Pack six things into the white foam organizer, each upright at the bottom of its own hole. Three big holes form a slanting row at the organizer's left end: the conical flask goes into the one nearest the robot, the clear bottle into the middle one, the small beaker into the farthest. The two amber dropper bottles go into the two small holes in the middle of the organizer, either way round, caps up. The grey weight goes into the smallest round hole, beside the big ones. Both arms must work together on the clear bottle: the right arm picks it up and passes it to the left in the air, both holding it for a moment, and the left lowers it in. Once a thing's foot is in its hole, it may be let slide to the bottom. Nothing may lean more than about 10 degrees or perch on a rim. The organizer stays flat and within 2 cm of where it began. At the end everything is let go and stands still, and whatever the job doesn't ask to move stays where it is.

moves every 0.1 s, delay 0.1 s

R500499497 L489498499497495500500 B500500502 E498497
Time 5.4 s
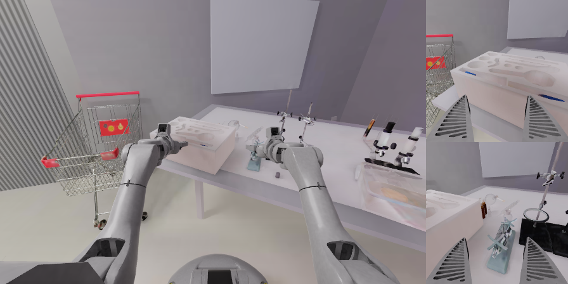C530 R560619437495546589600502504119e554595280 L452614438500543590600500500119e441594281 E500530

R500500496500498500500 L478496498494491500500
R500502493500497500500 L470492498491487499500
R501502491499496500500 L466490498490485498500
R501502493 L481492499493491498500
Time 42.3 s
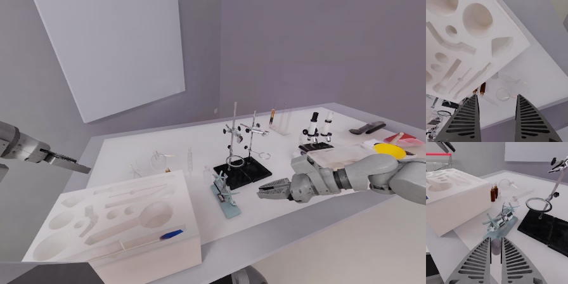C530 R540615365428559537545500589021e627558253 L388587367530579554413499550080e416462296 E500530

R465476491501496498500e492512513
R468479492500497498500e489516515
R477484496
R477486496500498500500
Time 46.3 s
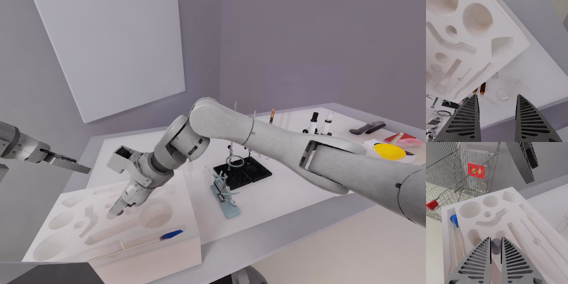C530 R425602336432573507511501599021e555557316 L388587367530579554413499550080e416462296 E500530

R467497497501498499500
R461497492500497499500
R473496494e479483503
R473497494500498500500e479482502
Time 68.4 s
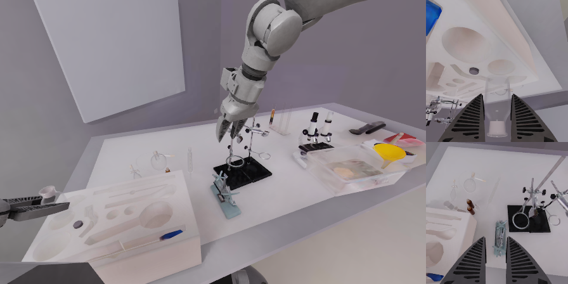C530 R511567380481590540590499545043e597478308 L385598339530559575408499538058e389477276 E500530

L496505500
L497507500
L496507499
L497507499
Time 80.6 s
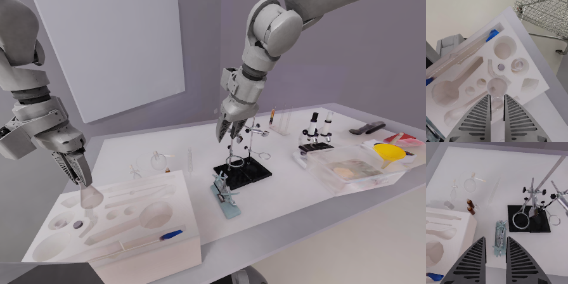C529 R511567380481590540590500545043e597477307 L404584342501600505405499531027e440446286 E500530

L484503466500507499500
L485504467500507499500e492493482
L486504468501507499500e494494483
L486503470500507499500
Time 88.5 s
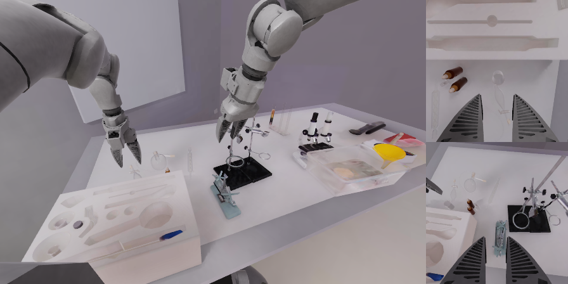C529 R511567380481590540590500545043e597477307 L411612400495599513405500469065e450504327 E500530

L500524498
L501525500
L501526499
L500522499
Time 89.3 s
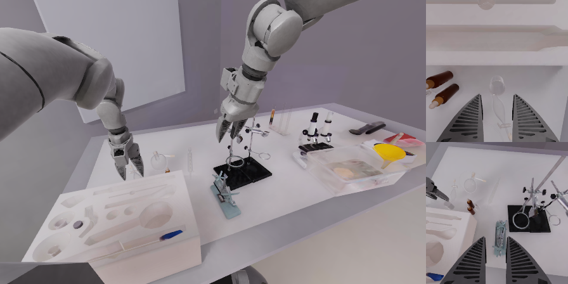C529 R511567380481590540590500545043e597477307 L410627400495599513405499469065e449513328 E500530

L500508500
L501508500
L501508501
L501508500
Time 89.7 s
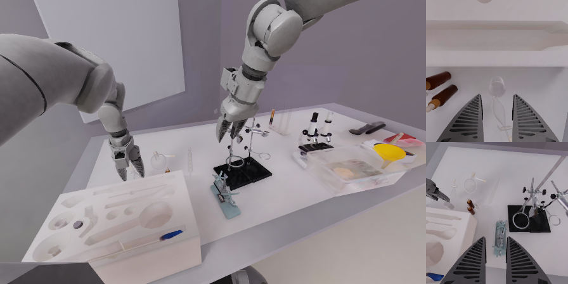C529 R511567380481590540590500545043e597477307 L410630400495599513405499469065e449515328 E500530

L501506500
L501504500
hold
hold
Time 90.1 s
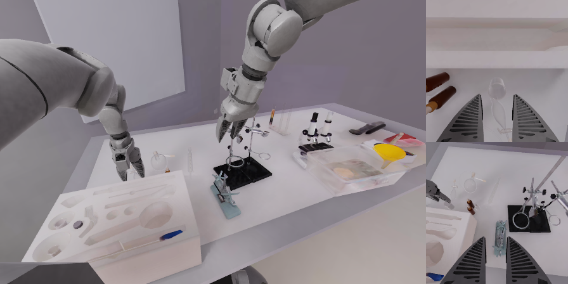C529 R511567380481590540590500545043e597477307 L410632399495599513405499469065e449516328 E500530

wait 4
L500508501
L500517501
L499524499
L499526499
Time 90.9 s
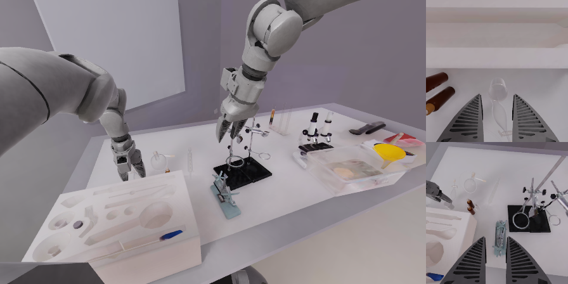C529 R511567380481590540590500545043e597477307 L411636400495599513405500469065e448520328 E500530

L499521499
L499515498
L499507497500500500495
L500503498500500500495
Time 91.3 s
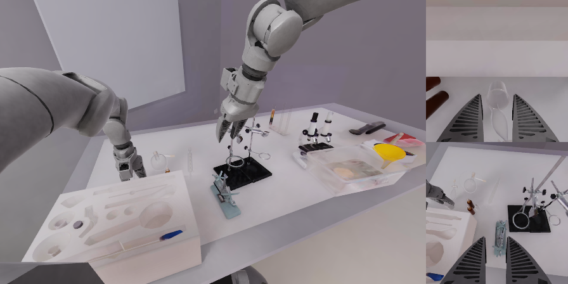C529 R511567380481590540590500545043e597477307 L410643400495599513405500469065e446526327 E500530

L500499500500500500490
L499499500500500500490
L499500498499500500490
L500500497499500500490
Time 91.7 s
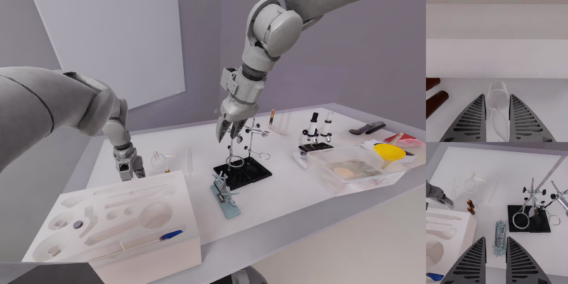C529 R511567380481590540590500545043e597477307 L410643401495599514405500469049e446526327 E500530

L500500498500500500490
L500500498500500500490
L500500499500500500495
L500500499500500500495
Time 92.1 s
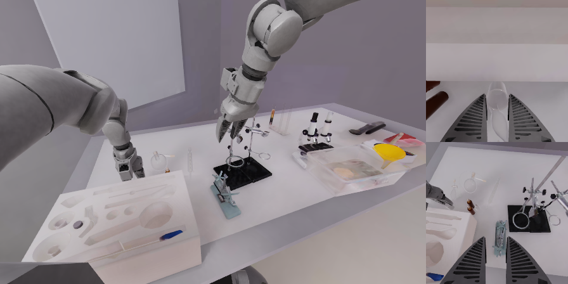C529 R511567380481590540590500545043e597477307 L410643400495599514405500469046e447525327 E500530

L499490500500500500495
L499479500499500500505e503487501
L498461501
L497450501
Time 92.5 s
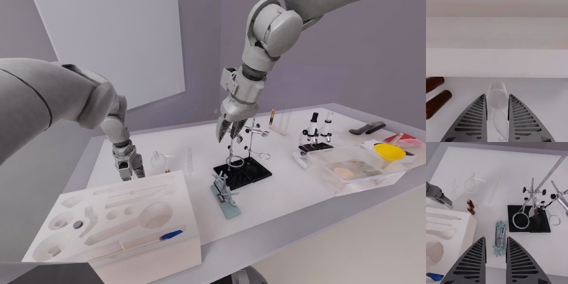C529 R511567380481590540590500545043e597477307 L411639400496599513405500469046e447521328 E500530

L498443502
L499440502
L496440498501502501500
L493441495501504501500e509465495
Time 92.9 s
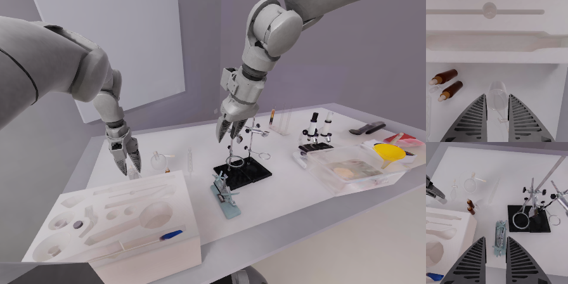C529 R511567380481590540590500545043e597477307 L410618399496599513405500469046e449507327 E500530

L486447485501508500500e511459491
L482456474500512500500
L480470474501513500500
L481481477502513500500
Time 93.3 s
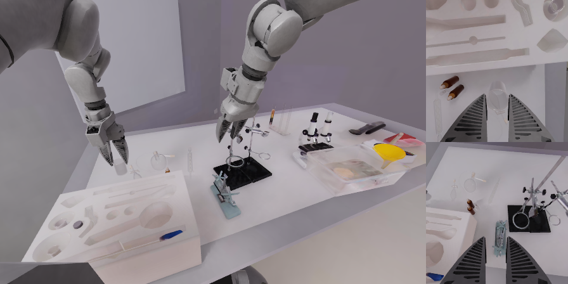C529 R511567380481590540590500545043e597477307 L404601390497599512402499482046e453491323 E500530

L482488477502512500500
L481492476501512499500
L480495475501513499500
L480497476501512500500
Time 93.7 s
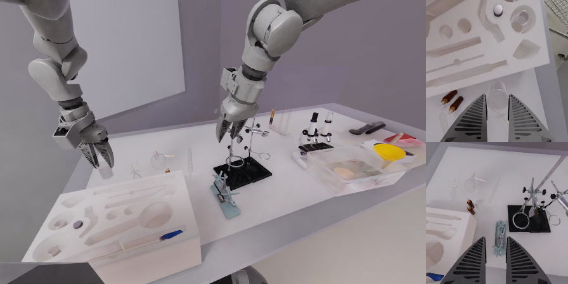C529 R511567380481590540590500545043e597477307 L396597379500599513400500500046e452479318 E500530

L479497476501512500500
L477497474501512500500
L479497477502511500500
L481497478502511500500e478483487
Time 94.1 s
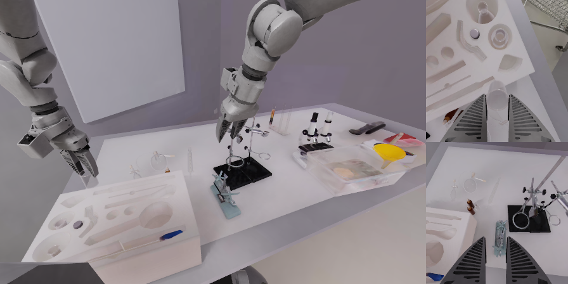C529 R511567380481590540590500545043e597477307 L388597368502599513402500518046e446472314 E500530

L482498479501510500500e478485487
L486498488501506499500
L487499491501505500500
L488501490501505500500
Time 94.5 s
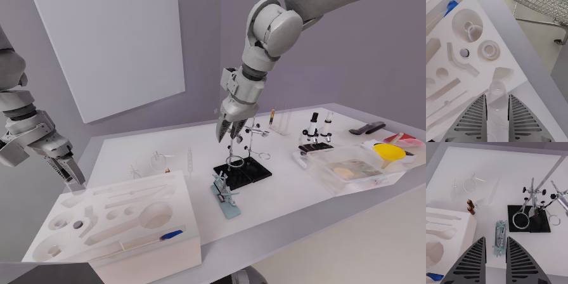C529 R511567380481590540590500545043e597477307 L383597360504599513405500530046e440467310 E500530

L488502490501505500500
L490501493501504501500
L493503496
L494505499e490498496
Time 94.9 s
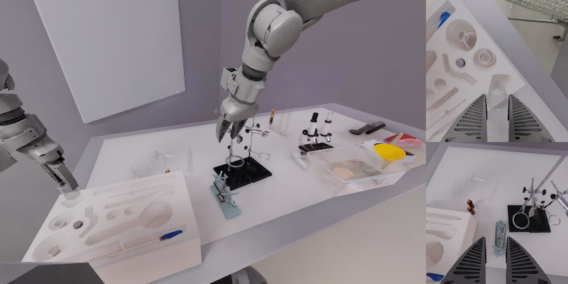C529 R511567380481590540590500545043e597477307 L380598356505599513407500536046e437466309 E500530

L493506499e489499497
L495505500500500500500
L494505499
L495505500
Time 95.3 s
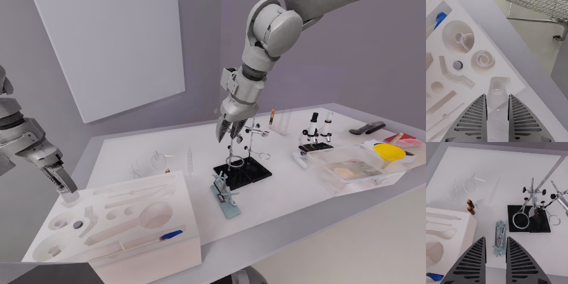C529 R511567380481590540590500545043e597477307 L379601355505599513407500536046e434466308 E500530

L496504501500501501500
L496502502
L497500502
L497499502
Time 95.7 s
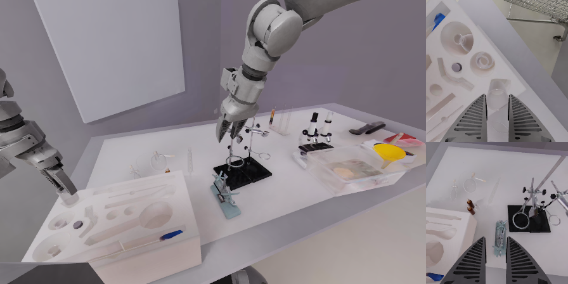C529 R511567380481590540590500545043e597477307 L379602355505599513407500537046e433467309 E500530

L497499503
L497499503
L498499502
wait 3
L500503502
L500506503
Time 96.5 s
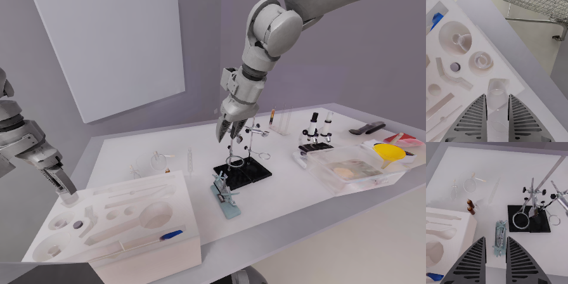C529 R511567380481590540590500545043e597477307 L378602355505599513407500537046e433467309 E500530

L500508502
L500508501
L501512501
L501517501
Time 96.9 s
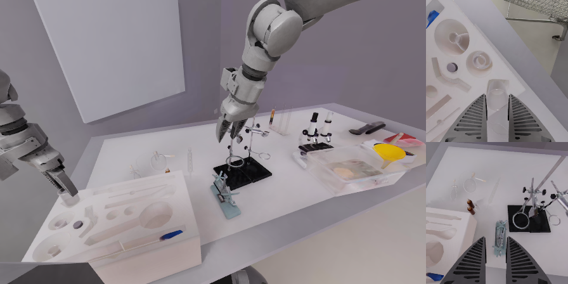C529 R511567380481590540590500545043e597477307 L378605356504599513407499537046e433469310 E500530

L501521500
L501523500
L501514500501500499515
L501505500501500499515
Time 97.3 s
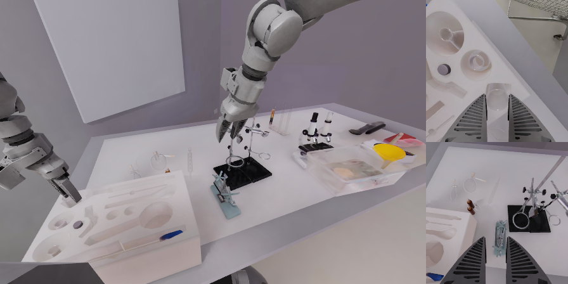C529 R511567380481590540590500545043e597477307 L378612356505599513407499538048e431472312 E500530

L500501499500500500511
hold
L500489499
L501478499
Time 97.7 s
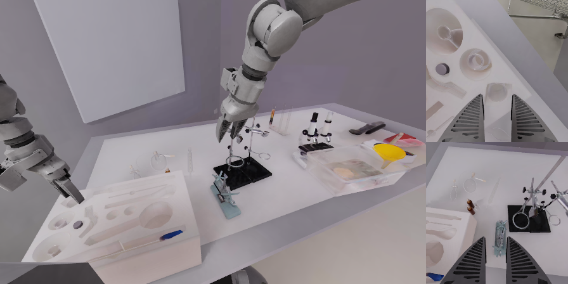C529 R511567380481590540590500545043e597477307 L379613356505599514407500538060e431472312 E500530

L510475507500497500500
L520479515500495500500
L523484516500495500500
L523490516500495500500
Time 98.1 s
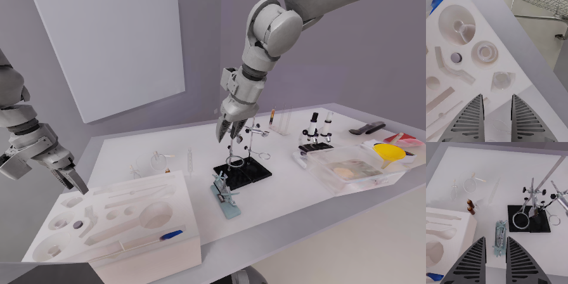C529 R511567380481590540590500545043e597477307 L384605360505599514406500534060e436468311 E500530

L527496520500494500500
L529498521500494501500e527505507
L516500511499496501500e519505505
L517500511499497501500
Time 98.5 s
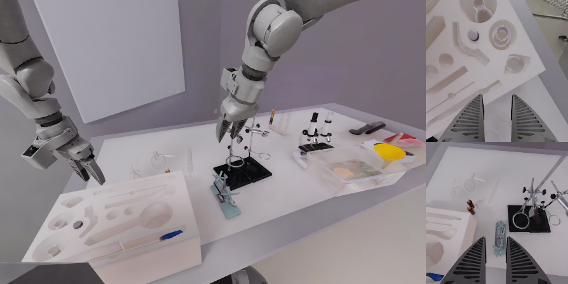C529 R511567380481590540590500545043e597477307 L394603367504599515404500527060e444468312 E500530

L525500516500495500500
L530500521500494500500
L517500511499496500500
L517500511499496500496
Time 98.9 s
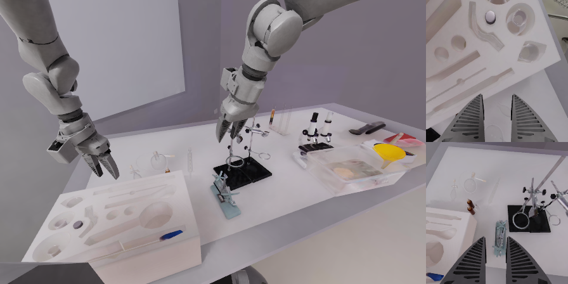C529 R511567380481590540590500545043e597477307 L403603374503599515402500520060e451470314 E500530

L524500516500494500500
L531501521500494500500e525513505
L518501511499497501500e517510504
L517501510499497501500
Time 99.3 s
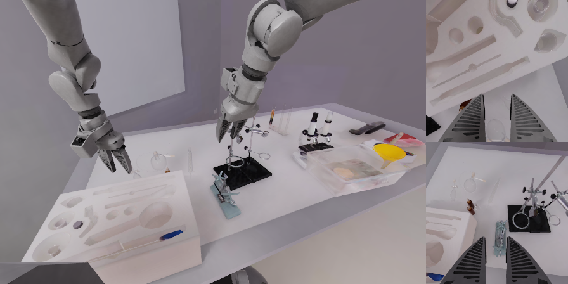C529 R511567380481590540590500545043e597477307 L412603381502599516401500513056e457473315 E500530

L525500516500495500500
L531500520500494500500
L518501511499497500500
L519501511499497500500
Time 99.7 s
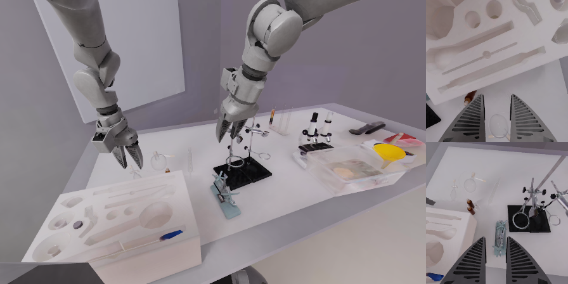C529 R511567380481590540590500545043e597477307 L421603387501599516400500507056e462477316 E500530

L526501516500495500500
L532501520500494500500
L520502510499496500500
L520503510499497500500
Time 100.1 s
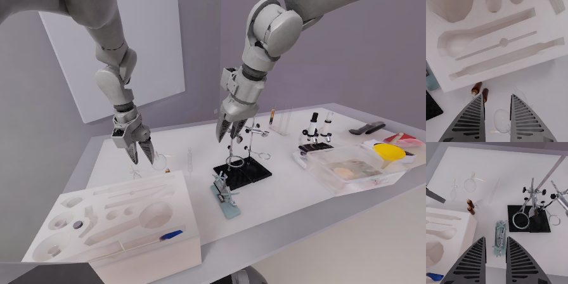C529 R511567380481590540590500545043e597477307 L430603394500599516400500500056e465482318 E500530

L526502516499495500500
L531502519500494500500
L518503510499497500500
L516509509499497501500
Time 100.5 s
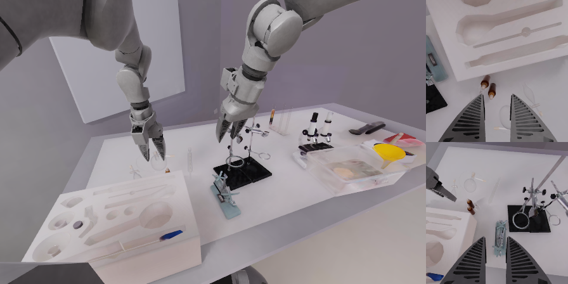C529 R511567380481590540590500545043e597477307 L440603400499599516400500494056e467489320 E500530

L520516513500495500500
L526520514499496500500
L517524509499497500495
L509526503499498500495
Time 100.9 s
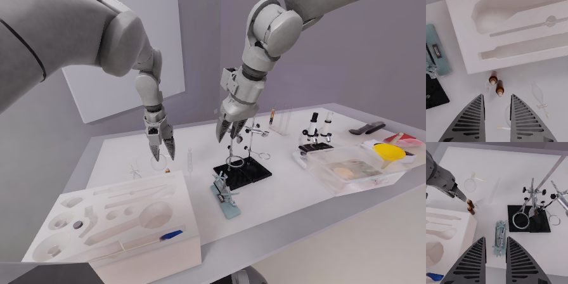C529 R511567380481590540590500545043e597477307 L448608406498599517401500488055e467499323 E500530

L504523502
L504518504
L503515503
L502509502
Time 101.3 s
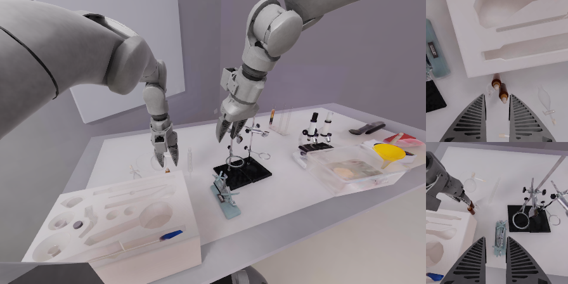C529 R511567380481590540590500545043e597477307 L450617407497599516401499487050e467505325 E500530

L502507502
L502507502
L502508501
L502507501
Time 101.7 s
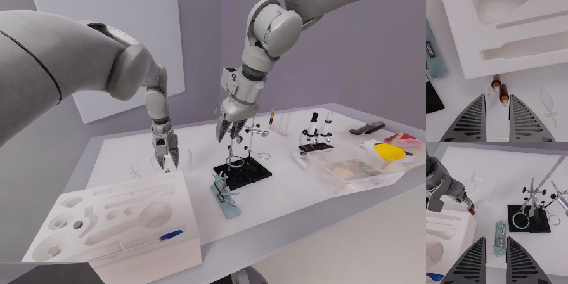C529 R511567380481590540590500545043e597477307 L450620407497599516401499487050e466508325 E500530

L502507501
L502507501
L502506501
L503503501
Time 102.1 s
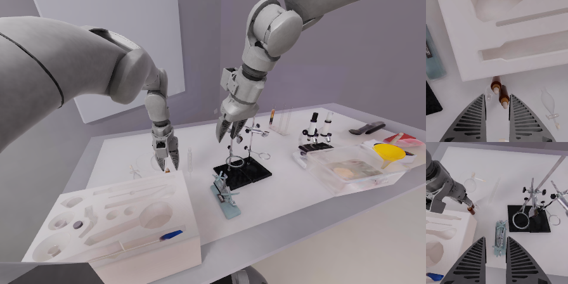C529 R511567380481590540590500545043e597477307 L450622407497599516401499487050e466509325 E500530

L503501501
L503500501
L503500501
L503500501
hold
